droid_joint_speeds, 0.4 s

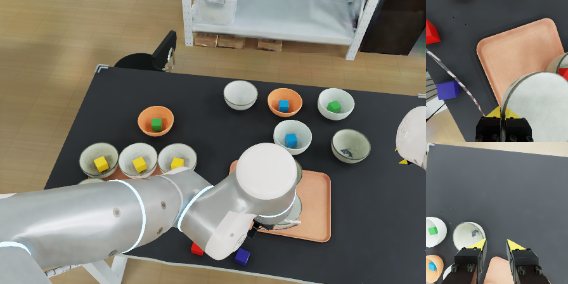R joints 70 -40 -80 112 3 44 69, 648 -433 177, 25 6 -97, -93 -25 -26, 25. L joints -61 -68 38 105 -2 61 -98, 459 -113 91, 22 -10 -97, 88 -41 24, 6. Camera 89 -15 940, 57 7 -82, 13 -99 0

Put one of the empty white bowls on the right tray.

[0.00, 0.00, 0.00, 0.00, 0.00, 0.00, 0.00, 0.71, 0.08, -0.07, -0.04, 0.06, 0.00, 0.22, 0.01, 1.00]
